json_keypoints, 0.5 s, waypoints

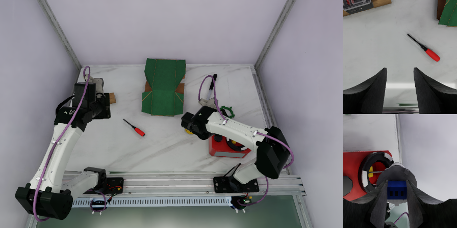R 207 -273 196, 55 -69 -46, -10 -61 79, 30. L 267 277 238, 70 0 -71, 0 -100 0, 44. Camera -184 -6 960, 51 -1 -86, -1 -100 0
{"right": {"points": [140.6, -190.2, 252.0, 209.3, -258.2, 176.6, 204.2, -288.6, 215.9]}, "left": {"points": [182.4, 276.9, 323.6, 266.6, 245.0, 238.1, 266.5, 308.6, 238.0]}}

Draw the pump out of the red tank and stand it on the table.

{"right": {"points": [134.1, -195.3, 245.7, 197.4, -274.6, 180.8, 196.3, -286.2, 197.0]}, "left": {"points": [182.4, 276.7, 323.6, 266.7, 244.9, 238.2, 266.6, 308.3, 238.0]}}
